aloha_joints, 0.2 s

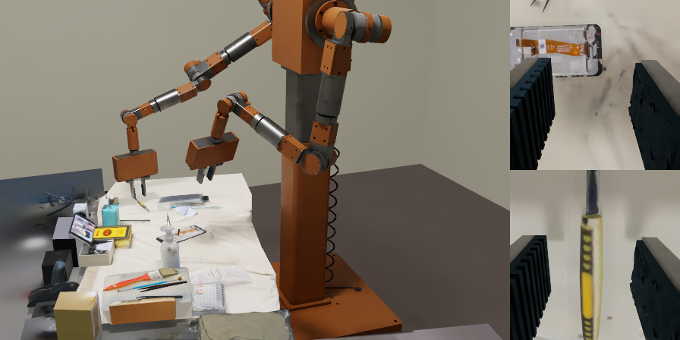R joints 148 -87 -126 -15 34 72 82, 562 -281 44, -3 0 -100, -97 -24 3, 32. L joints -97 -93 140 -110 -12 93 16, 381 61 212, 14 -40 -91, -94 -35 1, 29. Torso joints 222. Base. Camera 772 1802 887, -29 -89 -34, -95 31 0
[-1.694, -1.622, 2.443, -1.925, -0.205, 1.625, 0.277, 0.33, 2.588, -1.512, -2.196, -0.264, 0.591, 1.260, 1.424, 0.36, 0.222, 0.000, 0.000, 0.000]

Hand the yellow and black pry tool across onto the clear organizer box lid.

[-1.694, -1.622, 2.443, -1.925, -0.205, 1.625, 0.277, 0.34, 2.568, -1.502, -2.196, -0.300, 0.588, 1.260, 1.436, 0.36, 0.222, 0.000, 0.000, 0.000]
